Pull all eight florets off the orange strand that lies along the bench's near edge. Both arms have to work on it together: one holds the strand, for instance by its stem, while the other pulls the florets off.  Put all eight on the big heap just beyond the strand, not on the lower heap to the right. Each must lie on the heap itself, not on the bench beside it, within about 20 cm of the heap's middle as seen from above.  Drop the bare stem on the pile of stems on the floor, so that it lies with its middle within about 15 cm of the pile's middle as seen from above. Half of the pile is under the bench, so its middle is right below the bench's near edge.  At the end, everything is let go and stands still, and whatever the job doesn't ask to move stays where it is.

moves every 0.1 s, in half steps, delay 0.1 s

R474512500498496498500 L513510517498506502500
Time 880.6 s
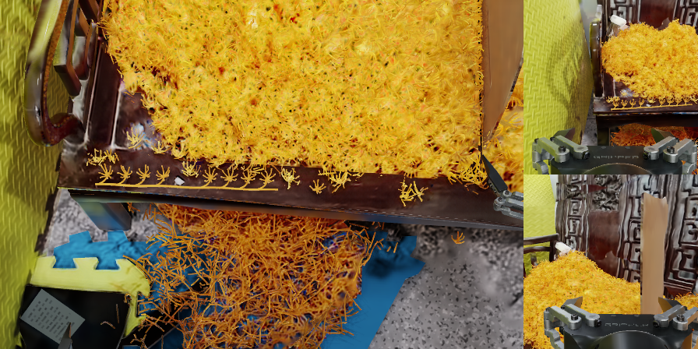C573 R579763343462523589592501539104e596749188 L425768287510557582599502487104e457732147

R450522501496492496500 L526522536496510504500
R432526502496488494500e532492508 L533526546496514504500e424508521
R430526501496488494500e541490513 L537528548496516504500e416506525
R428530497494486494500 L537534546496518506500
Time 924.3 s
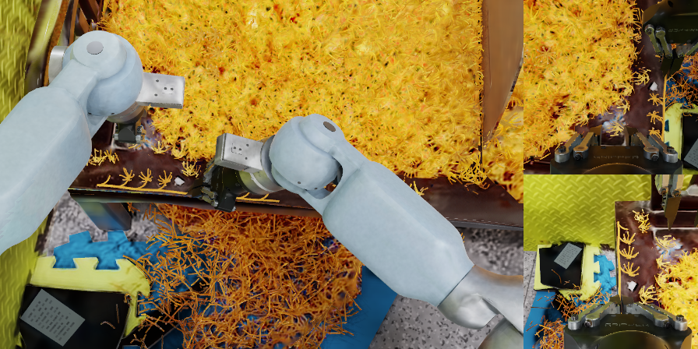C573 R469820338443582506510500600004e577755273 L450805361503599513491514401032e408708275

L472526442484500507500
L480516463490502505500
L482516469492502505500
L480522463490502505500
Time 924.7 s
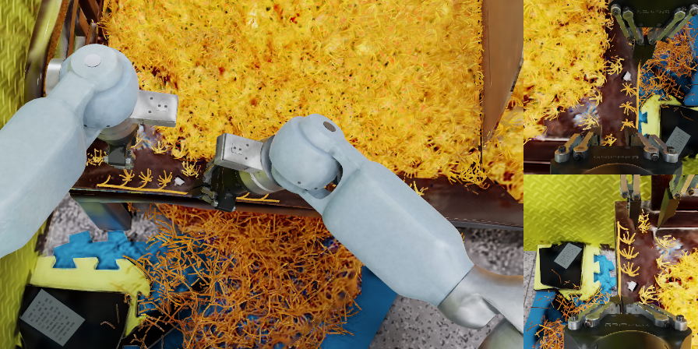C573 R469820338443582506510500600004e577755273 L446809352499600504490504401032e406709274

L484534471494500504500
L487542483
L491540491
L492536495
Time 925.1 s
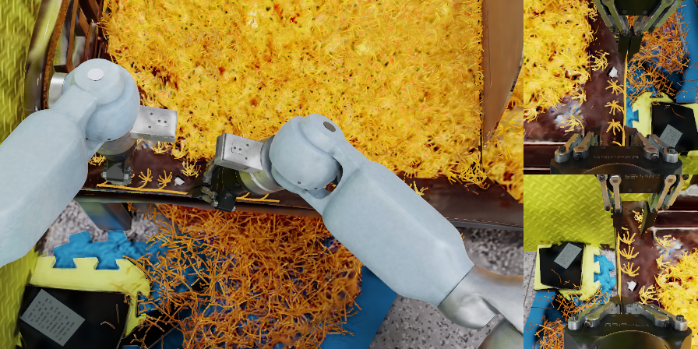C573 R469820338443582506510500600004e577755273 L444815347497600501490500401032e406711273

L496524500
L498514500
L496502502500500500468e500490506
L496496502500500500467e498486506
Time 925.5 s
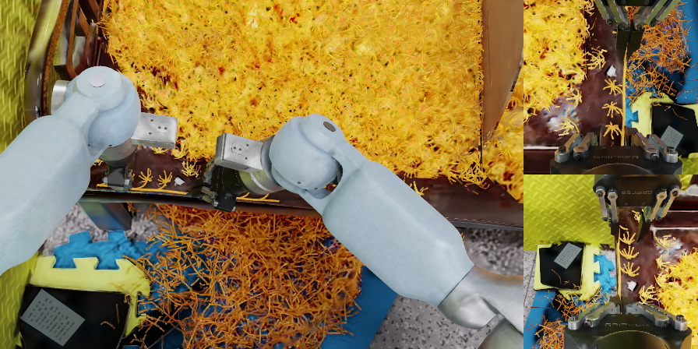C573 R469820338443582506510499600004e577755273 L444819347497600500490500401027e407712273

L496470504500502500478
L496444502500500500481
L496456504502500500481
L500484504502500500481
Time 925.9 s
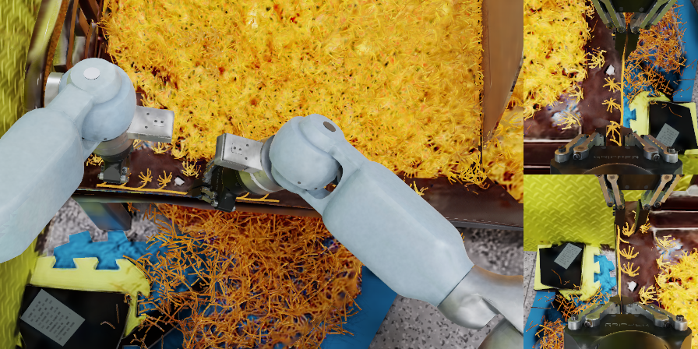C573 R469820338443582506510500600004e577755273 L444813347497600500490500401019e406708273

hold
hold
hold
L513484521506500496490
L527468544515500491490
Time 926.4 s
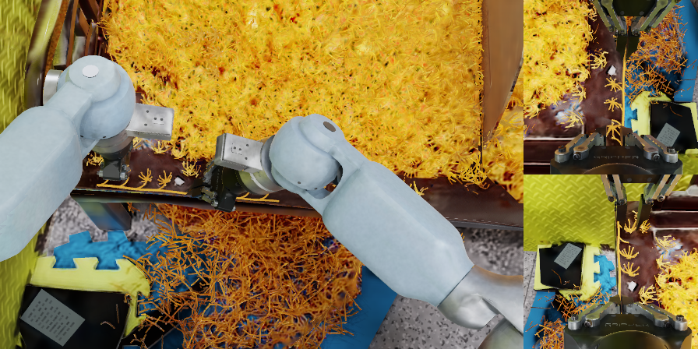C573 R469820338443582506510500600004e577755273 L444812347498600501490501401019e405707273

L536460558517500489490
L536460556513500489490
L538462557513500491490
L536464560513500491490
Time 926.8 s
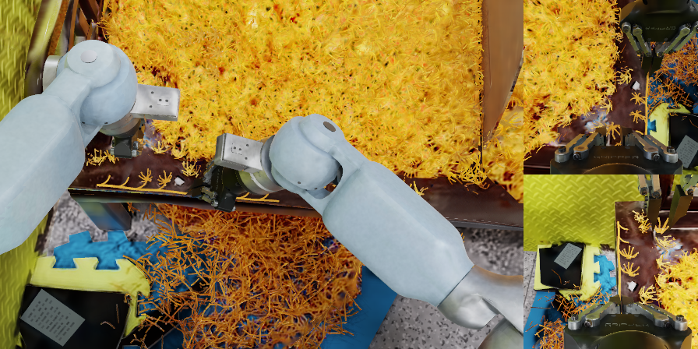C573 R469820338443582506510500600004e577755273 L451805357505599510490511401019e406707274

L536466560513500491490
L532468558512500493490
L534472558513500491490
L536472560515500489490
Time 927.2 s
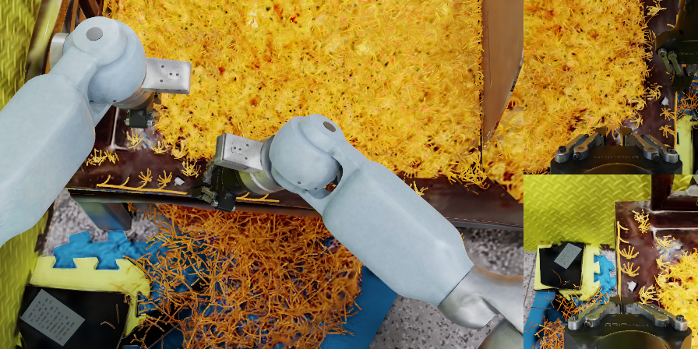C573 R469820338443582506510499600004e577755273 L459799369511598519491520402019e409707278

L525480544510498493490
L525484542511500491490
L533484552515500489490
L531486552517498487490
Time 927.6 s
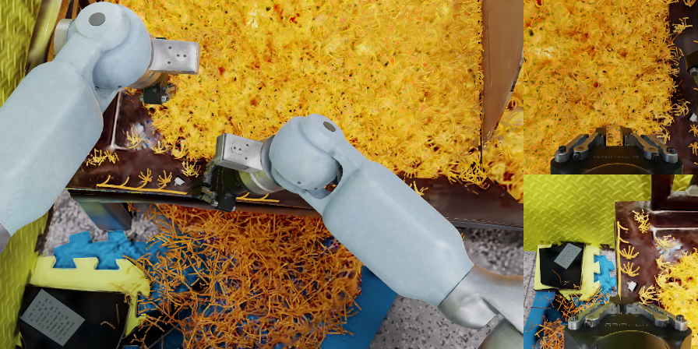C573 R469820338443582506510499600004e577755273 L465794379517594528492529405019e412708280

L531490546517500487490
L522506535513500491490
L520520527508500493490e520530501
L513528519e524528504
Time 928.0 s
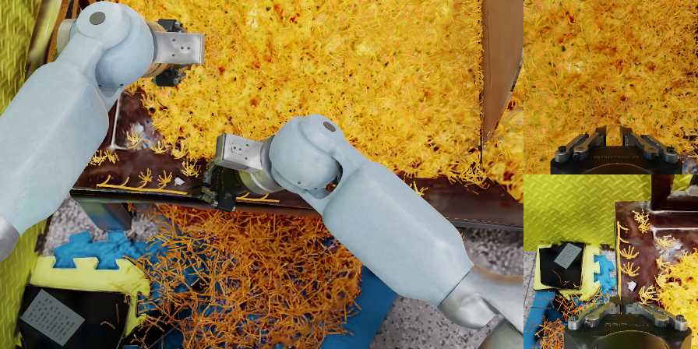C573 R469820338443582506510499600004e577755273 L471794388524589538495540408019e414711280

L507530512
L501520510
L502510506
L498500504500498500514
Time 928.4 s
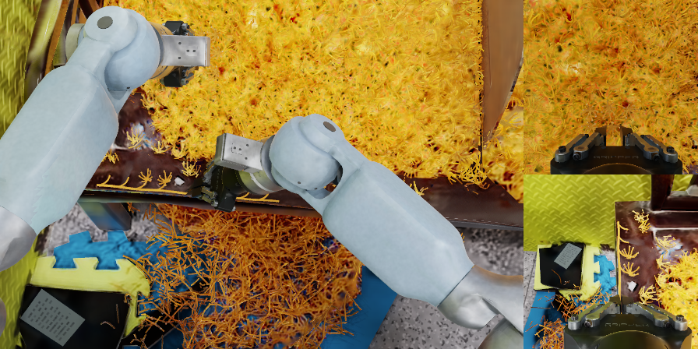C573 R469820338443582506510499600004e577755273 L473799390526589538495541409019e417714280

L498496500500500500509
L491472489500500500507
L483448481
L489458491
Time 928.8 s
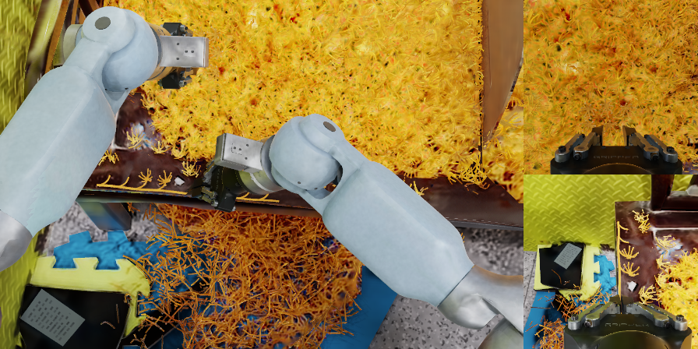C573 R469820338443582506510499600004e577755273 L471796388525589538496540408027e416714280

L502482500
L504498500
hold
hold
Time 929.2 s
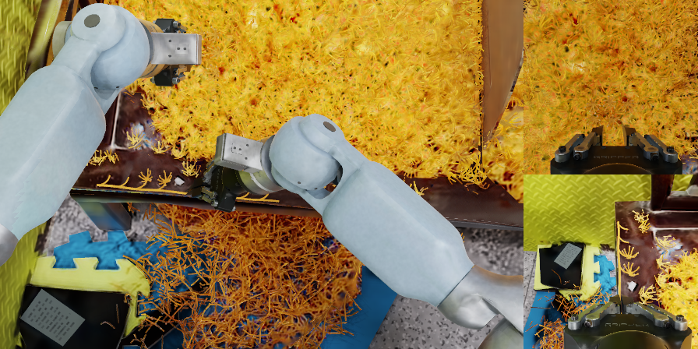C573 R469820338443582506510499600004e577755273 L470792387525589538496541409027e413712278

L490512473492500503505
L477524448484502507505
L477520458488502507500
L475518460490500505500
L473524446488500505500
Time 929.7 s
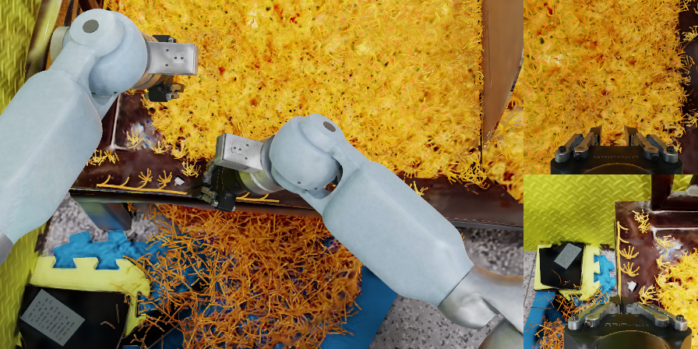C573 R469820338443582506510499600004e577755273 L467796379522593530494532406032e411711277

L466530438486500505500
L477524454490502505500
L479522457490502505500
L475526446488502505500
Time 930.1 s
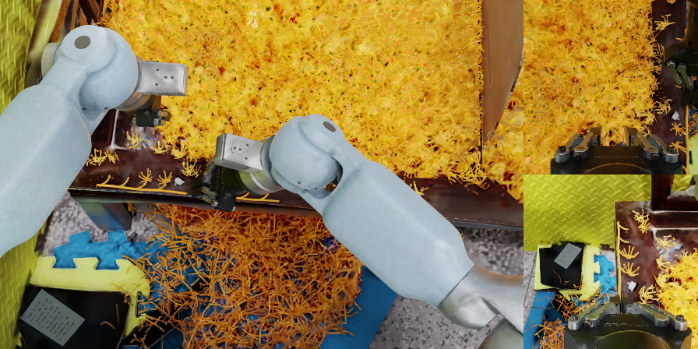C573 R469820338443582506510499600004e577755273 L462801369519596522492524403032e408711274

L466530440486500507500
L468530438483500509500e489510483
L472528438481502509500e495508490
L481520459488500505500
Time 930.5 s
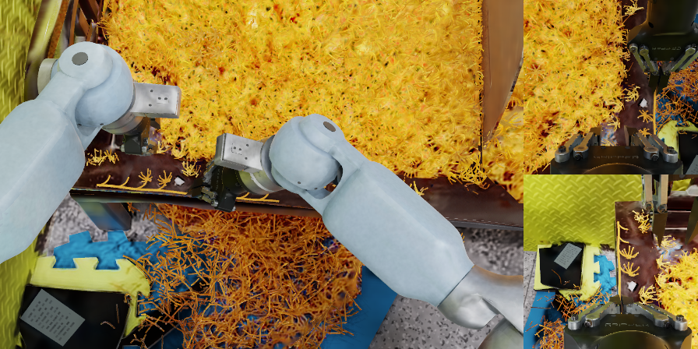C573 R469820338443582506510499600004e577755273 L456806357514598510490512401032e406712272

L476520462488500505500
L475526452482502507500
L478538465488500505500
L487544483
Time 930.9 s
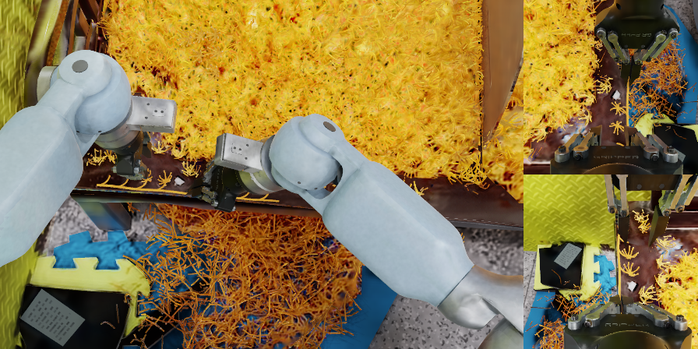C573 R469820338443582506510499600004e577755273 L452811348511599500489501401032e406713271

L493544490
L494540496
L496526500
L496514500
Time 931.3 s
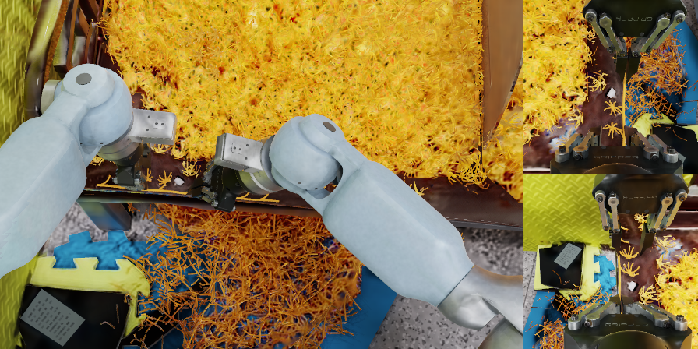C573 R469820338443582506510499600004e577755273 L452819346510599499490500401032e407715271

L496502502500500502468e498488506
L496496502500500502467e496484506
L494470502502500502478
L494444500500500500481
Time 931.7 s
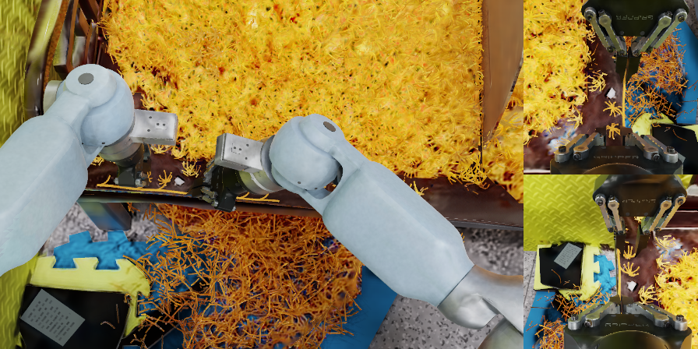C573 R469820338443582506510499600004e577755273 L452818346510600499489500401019e407714272

L496458504500500500481
L500484506502500500481
hold
hold
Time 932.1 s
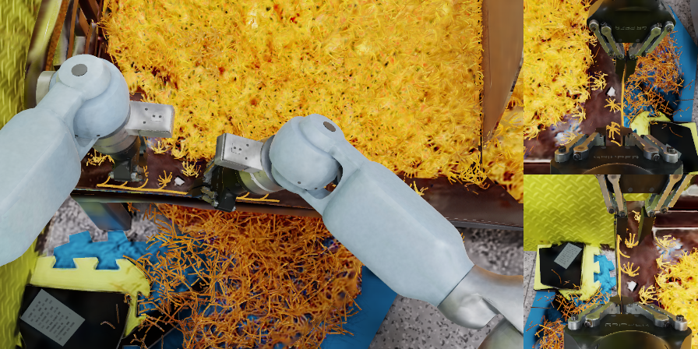C573 R469820338443582506510500600004e577755273 L451812346510600499489500401019e405711271

hold
hold
hold
L512484525508500495490
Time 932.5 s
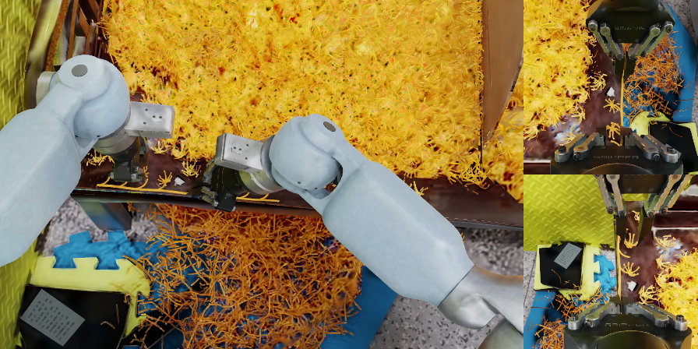C573 R469820338443582506510500600004e577755273 L451812346510600499489500401019e405711271

L525466546517500487490
L532458556517500487490
L530460556515500489490
L534460558513502489490
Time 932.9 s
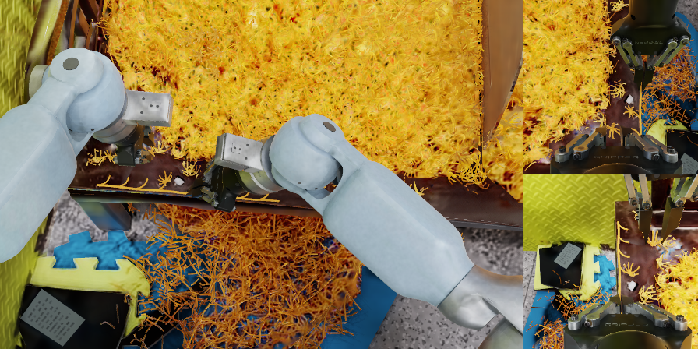C573 R469820338443582506510500600004e577755273 L456806354516598509490510401019e404710271

L532464560515500489490
L532466562517498489490
L525476544511500491490
L525480546513500489490
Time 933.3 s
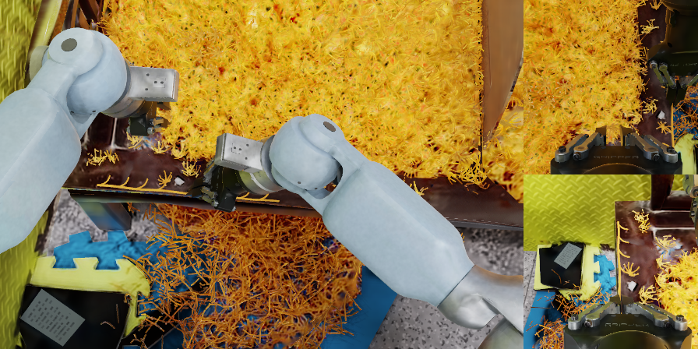C573 R469820338443582506510500600004e577755273 L462800366524595518491521403019e406711273

L530480558517500487490
L531484554519500485490
L529490548519500485490
L522508535515500487490
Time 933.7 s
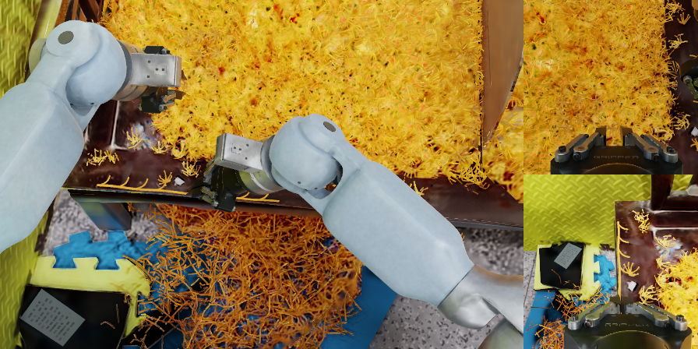C573 R469820338443582506510500600004e577755273 L468796377532590530493534406019e408713274

L518520531511500489490
L515530519504500494490
L509530513e522524505
L505520508e516518503
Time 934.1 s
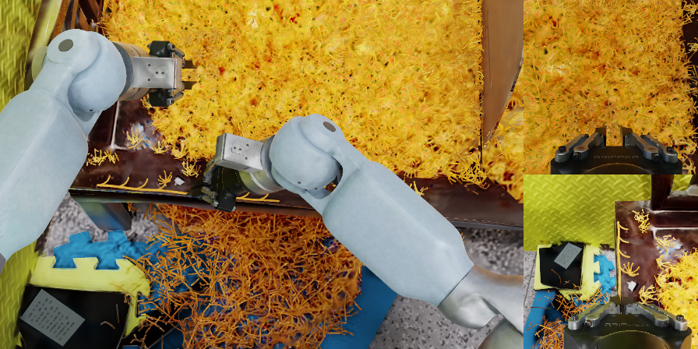C573 R469820338443582506510500600004e577755273 L471800382537585536495541409019e410716273

L504512504
L498500502500498500514
L500496500500500500509
L495470490500500500507
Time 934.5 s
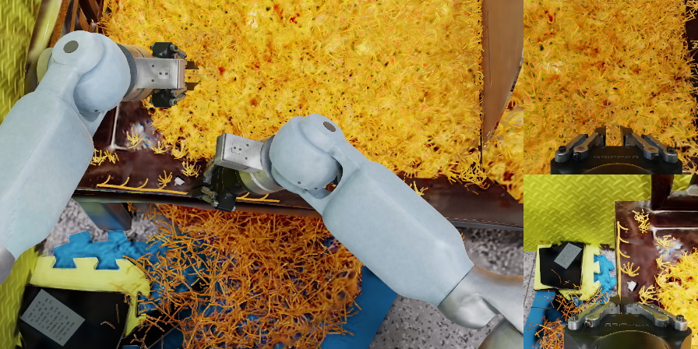C573 R469820338443582506510500600004e577755273 L472802383537585536496540409023e412718273

L485448479
L489458489
L502484498
L506498498
